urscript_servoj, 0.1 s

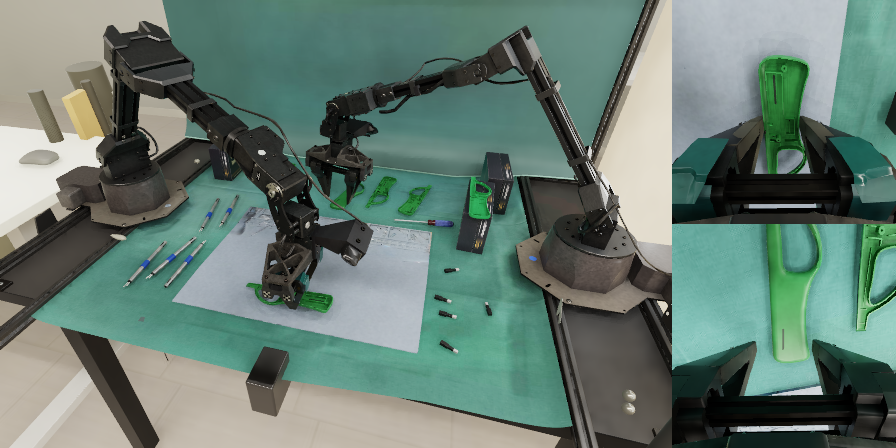R joints -18 38 -16 0 68 87, 147 24 27, 1 2 -100, -24 -97 -2, 51. L joints -22 35 -12 0 66 -23, -193 4 27, 0 -1 -100, -100 0 0, 31. Camera -630 -188 493, 79 22 -57, 27 -96 -1
servoj([-0.3089, 0.6639, -0.2865, -0.0005, 1.1790, 1.5152]) # right
rq_move(55) # right
servoj([-0.3845, 0.6179, -0.2110, -0.0016, 1.1517, -0.3992]) # left
rq_move(133) # left

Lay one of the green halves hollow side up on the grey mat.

servoj([-0.3125, 0.6836, -0.2787, 0.0055, 1.1747, 1.5180]) # right
rq_move(51) # right
servoj([-0.3834, 0.6350, -0.2060, -0.0038, 1.1563, -0.3961]) # left
rq_move(173) # left
